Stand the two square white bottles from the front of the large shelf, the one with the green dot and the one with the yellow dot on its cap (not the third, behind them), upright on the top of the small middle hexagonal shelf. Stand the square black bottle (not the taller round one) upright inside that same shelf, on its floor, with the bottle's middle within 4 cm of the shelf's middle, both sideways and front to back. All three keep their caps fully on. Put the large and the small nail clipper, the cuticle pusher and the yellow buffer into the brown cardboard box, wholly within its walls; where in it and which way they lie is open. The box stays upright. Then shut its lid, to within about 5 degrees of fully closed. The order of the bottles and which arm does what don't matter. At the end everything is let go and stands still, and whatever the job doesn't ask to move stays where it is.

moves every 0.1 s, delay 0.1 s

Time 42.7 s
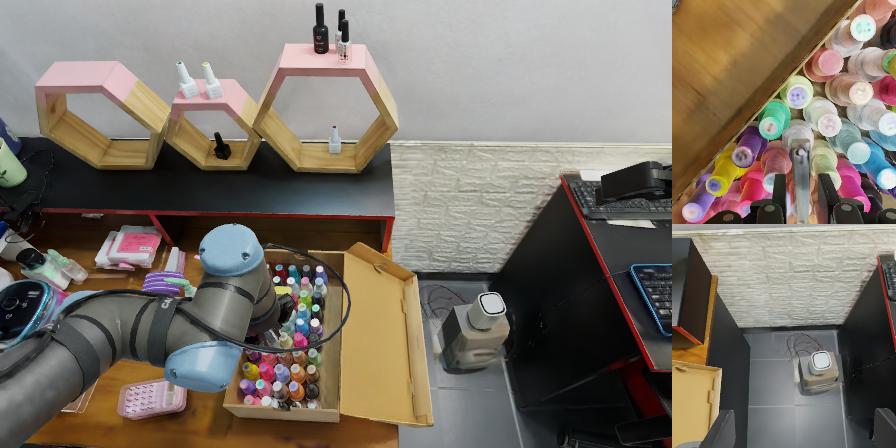C554 R591591324502588547600501495087 L464677310500600500576500565024

L456471512502516501505
L444481515503520502500
L435496517504523502500
L436504516503523502500
L438517516503523501500
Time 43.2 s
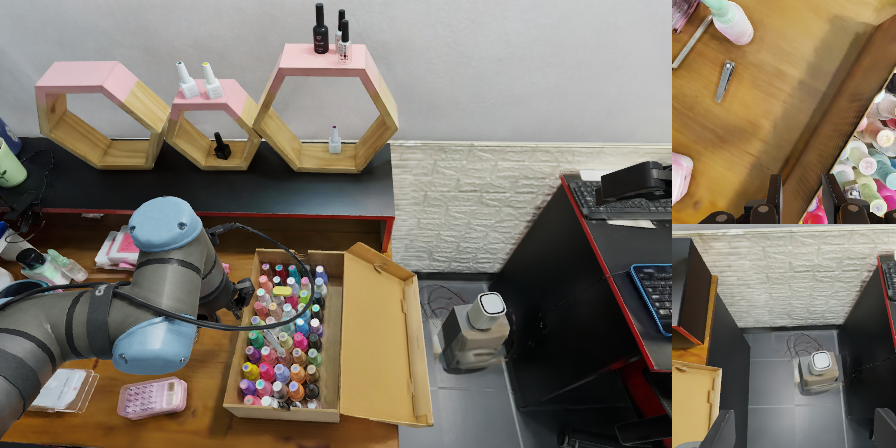C554 R591591324502588547600501495087 L443668316498600504591500542030

L440523515503523501500
L449535513503520501500
L457540512502517501500
L477544508501509500500
L490543505500503500500
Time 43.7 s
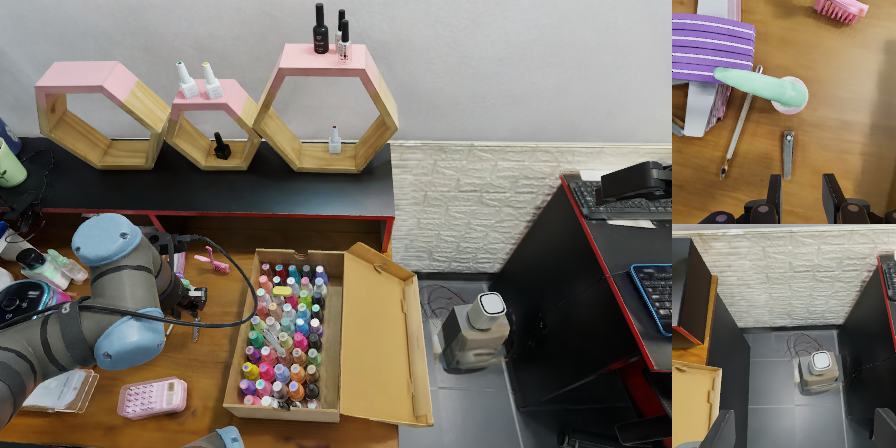C554 R591591324502588547600501495087 L419681323499600509599500512030

L500536502
L500529501
L501516500
L501507499
hold
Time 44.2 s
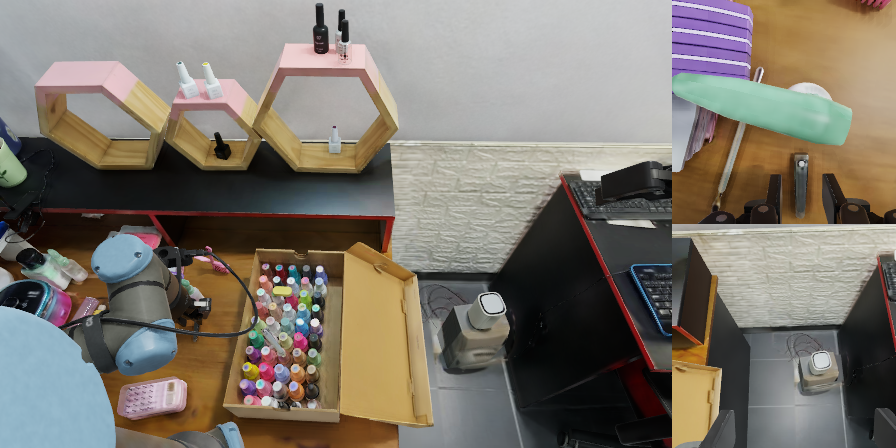C554 R591591324502588547600501495087 L417693324499600510599500511030

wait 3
L500508499499501500500
L500515499498501499500
L500515499
L501511499
L500508500
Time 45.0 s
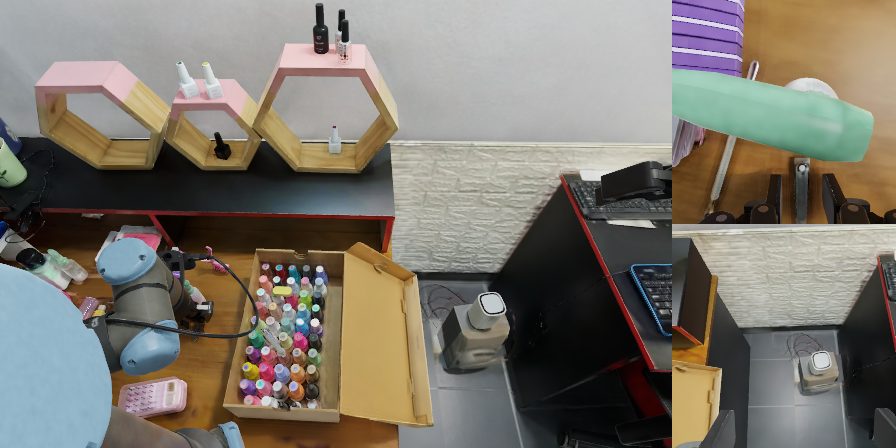C554 R591591324502588547600501495087 L417698324499600508599500510030

L500508501
L500505501500501500471
L500502500500501500471
L501501500500501500473
L501500500500500500489
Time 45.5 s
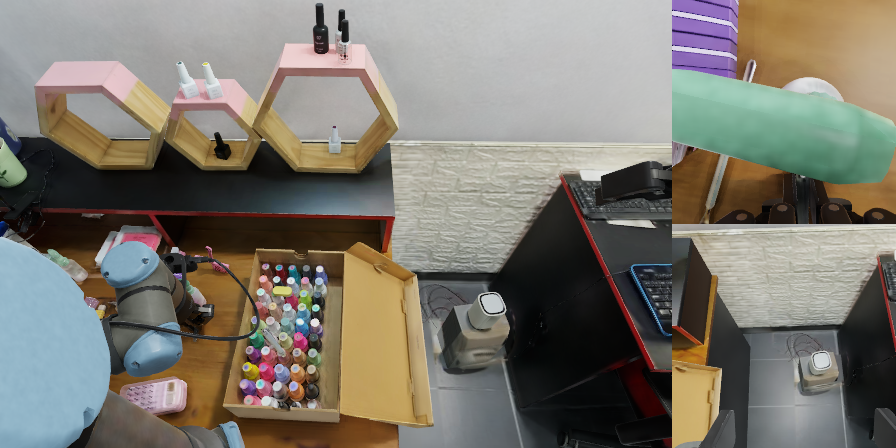C554 R591591324502588547600501495087 L417700324500600508600500509011

L500500500500500500490
L500500500500500500490
L500500500500500500490
L500490499
L500479499
L509465499
L519459499500501500490
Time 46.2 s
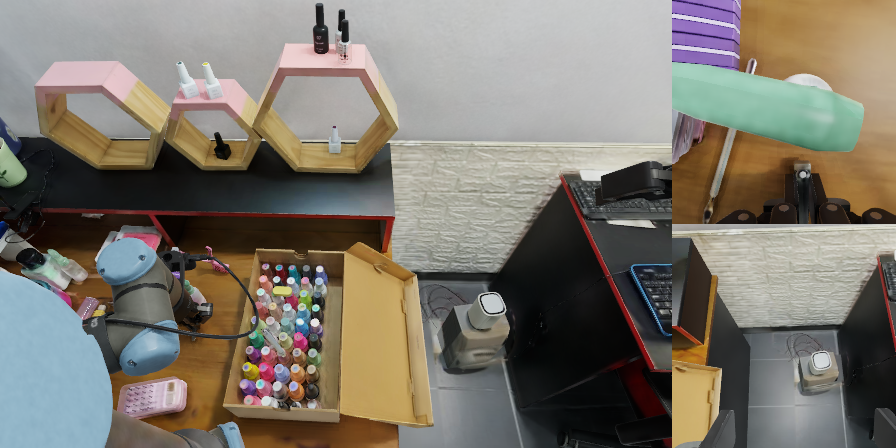C554 R591591324502588547600501495087 L418695323500600507600500510011

L536453498500503500490
L544451498500504500490
L551451498500504501490
L552453498500503501490
L558464497501503500490
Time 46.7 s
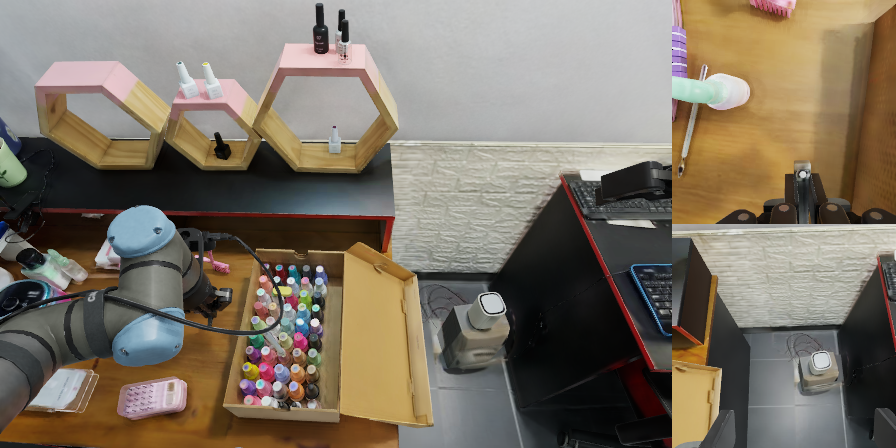C554 R591591324502588547600501495087 L436675322500600507600500505011

L563474497501504500490
L567494496500504500490
L568507497500504500490
L564519497500504500490
L560520498500504500490
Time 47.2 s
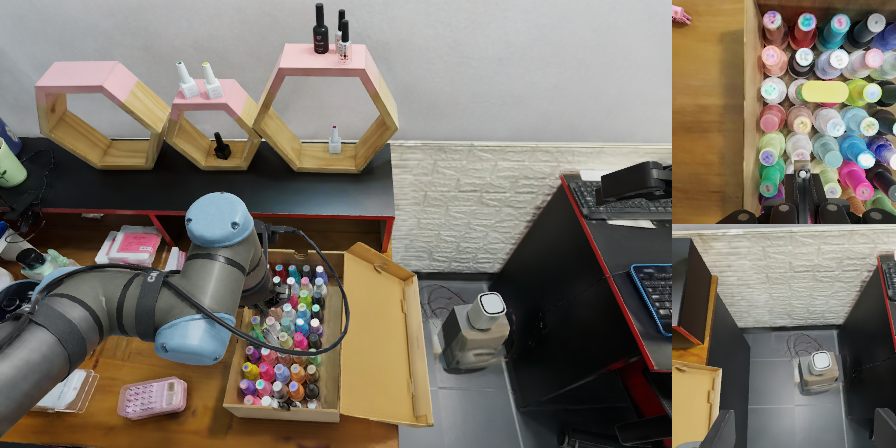C554 R591591324502588547600501495087 L465669320500600507600500499011

L539523499
L521525500
L504521501
L502515500
L500510500
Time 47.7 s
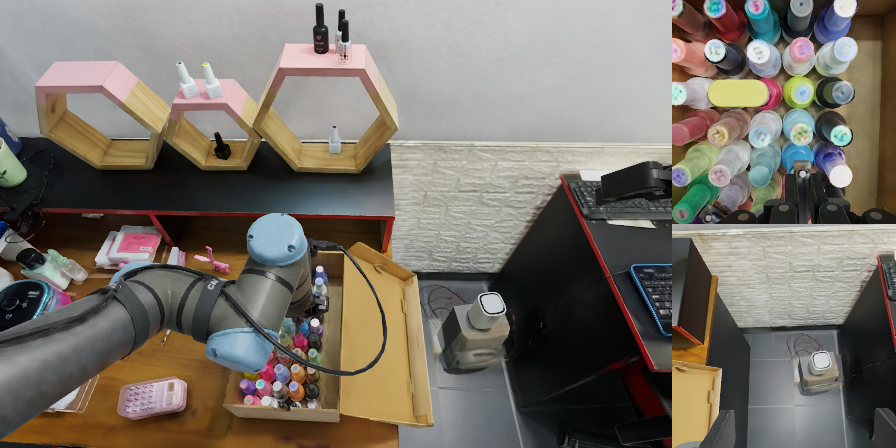C554 R591591324502588547600501495087 L478679320500600507600500497011

L500510500
L500507500500500500514
L500503500500500500511
L500500500500500500511
hold
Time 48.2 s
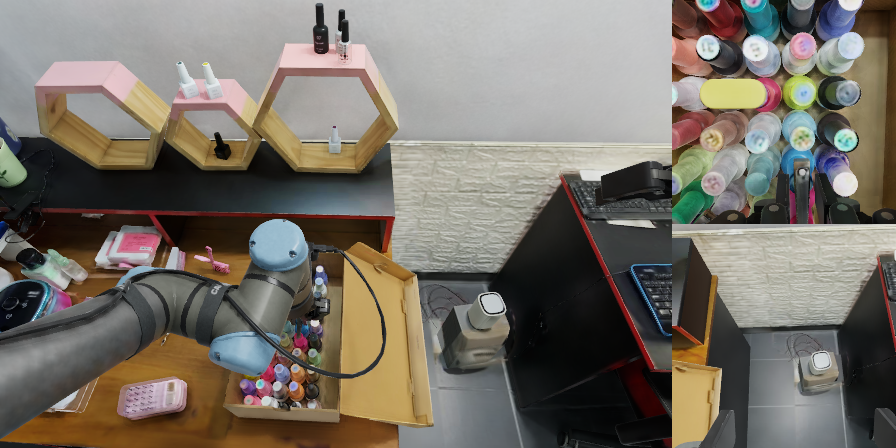C554 R591591324502588547600501495087 L478682320500600507600500497021

hold
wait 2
L496489499
L493478499
L472470500500502500500
L453471500
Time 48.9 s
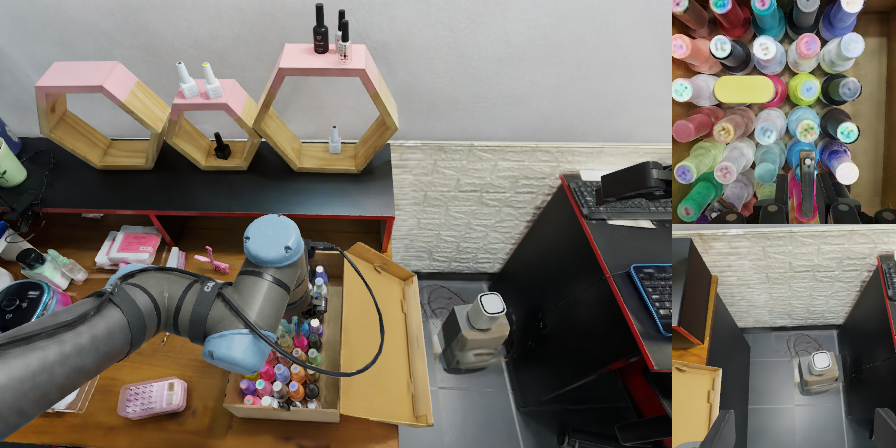C554 R591591324502588547600501495087 L476677319500600507600500496021

L437473500500503500500
L435473499500503500500
L432481500499504500500
L430487499499504500500
L430503499499504500500
